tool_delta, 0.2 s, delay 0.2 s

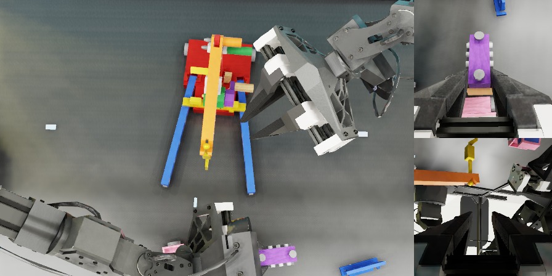R 53 557 175, -66 67 -34, 45 0 -89, 20. L 66 688 19, 76 65 10, 12 1 -99, 22. Camera 780, -1 96 27, 100 1 0

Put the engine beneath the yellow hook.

R500500500500500500501 L487497433466499512478
